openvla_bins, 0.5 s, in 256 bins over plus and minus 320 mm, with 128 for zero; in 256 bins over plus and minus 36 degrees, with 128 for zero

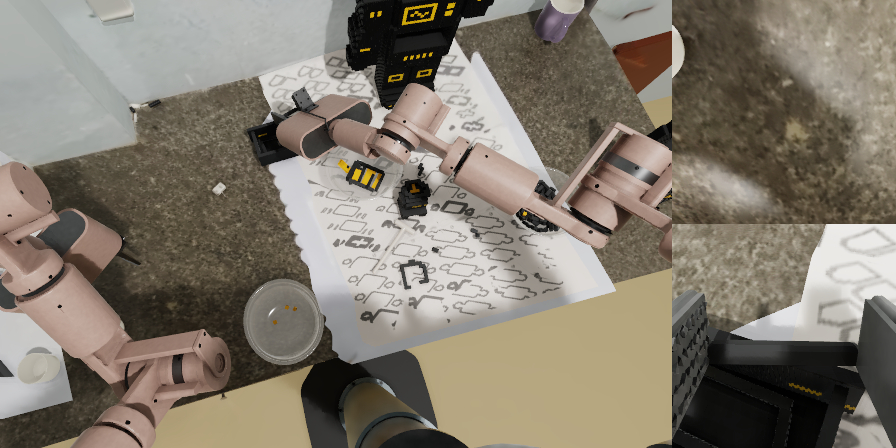R -97 -228 841, -55 -37 75, 78 -55 30, 49. L -384 98 715, 2 29 96, 56 -80 23, 82. Camera 833, 0 -30 -96

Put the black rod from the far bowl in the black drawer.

121 139 134 114 133 136 20 128 128 128 128 128 128 254
